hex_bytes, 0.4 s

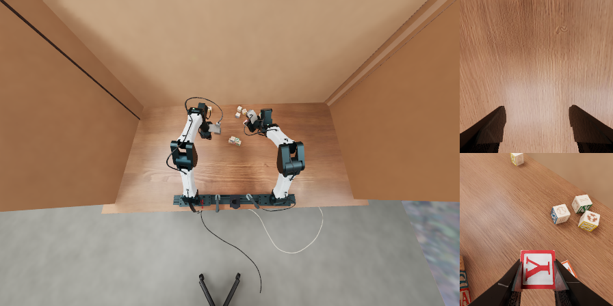R 127 795 493, -56 63 54, 68 -2 73, 29. L -132 811 403, 20 98 -3, -4 -2 -100, 61. Camera 906, 1 95 32, 100 -1 0

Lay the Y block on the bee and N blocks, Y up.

7B05E874E9507F26DCD328008027FC8008007FE55E
